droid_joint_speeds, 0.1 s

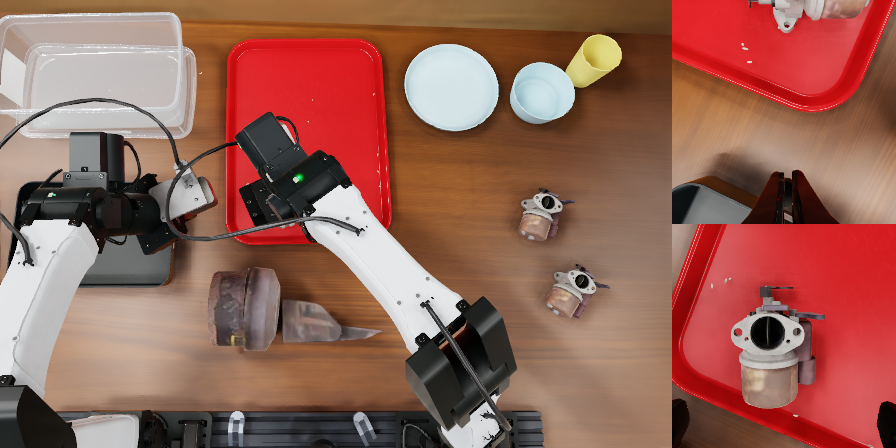R joints 38 119 102 -55 4 10, 379 32 126, 27 13 -95, 44 -90 0, 92. L joints 3 95 66 -47 24 63, 341 192 116, 22 -40 -89, -90 -43 -3, 6. Camera 155 -10 877, 22 -4 -97, 0 -100 5

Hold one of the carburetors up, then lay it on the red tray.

[-0.19, -0.28, -0.27, 0.02, 0.01, -0.02, 0.00, -0.16, 0.12, -0.08, 0.27, -0.04, -0.18, 1.00]
